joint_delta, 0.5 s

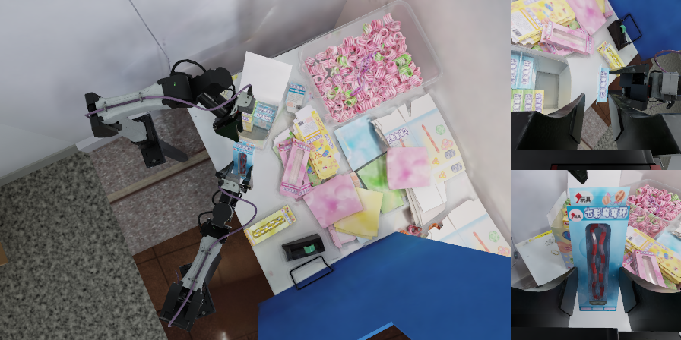R joints 49 97 51 42 -4 -7, 327 77 202, 60 80 -7, 80 -59 11, 61. L joints -6 85 89 -46 41 -3, 350 164 303, 49 -71 -51, -51 -70 49, 38. Camera 339 -25 1284, 2 6 -100, 94 -33 0

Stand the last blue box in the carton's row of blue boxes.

R500500500500500500489 L462564553503499499495
